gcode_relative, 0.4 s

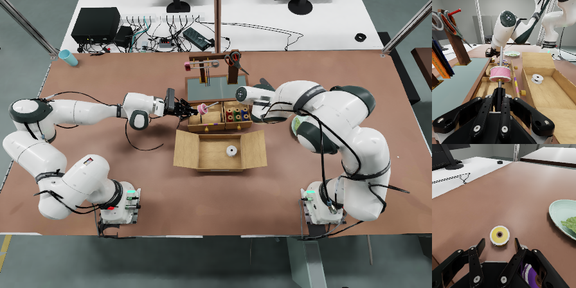R 565 -302 45, 39 -58 -71, -82 -57 1, 76. L 432 134 128, 7 -90 -43, -100 -7 0, 17. Camera -110 8 1027, 37 1 -93, 0 -100 -1

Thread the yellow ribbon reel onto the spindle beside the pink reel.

T1 G91 G1 X8.4 Y-14.4 Z-13.6 A0.0 B0.0 C0.0 S75.6
T2 G91 G1 X0.0 Y0.0 Z0.0 A0.0 B0.0 C0.0 S0.2
